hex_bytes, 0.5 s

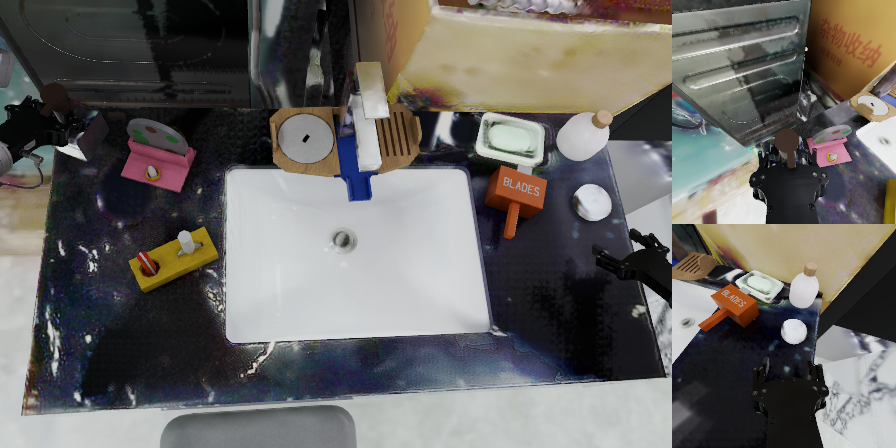R 581 808 287, -23 62 75, 92 -11 37, 67. L -308 734 433, 32 51 80, 93 0 -37, 26. Camera 1012, 12 93 35, 99 -13 0

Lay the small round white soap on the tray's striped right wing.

8598FE8E382A7E290100081B8098017FD814803FFF
